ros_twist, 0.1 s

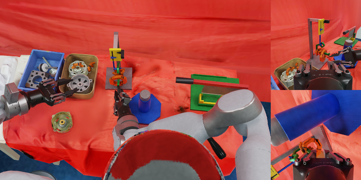R 503 156 59, 86 33 -40, -50 33 -80, 21. L 452 303 161, 61 -69 -37, -75 -66 -1, 45. Camera -33 21 1107, 46 5 -89, 12 -99 0

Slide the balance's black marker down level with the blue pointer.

right_twist: {linear: {x: -0.054, y: -0.021, z: 0.028}, angular: {x: 0.00, y: 0.00, z: 0.00}}
right_gripper: {position: 0.021}
left_twist: {linear: {x: 0.000, y: 0.000, z: 0.000}, angular: {x: 0.00, y: 0.00, z: 0.00}}
left_gripper: {position: 0.046}
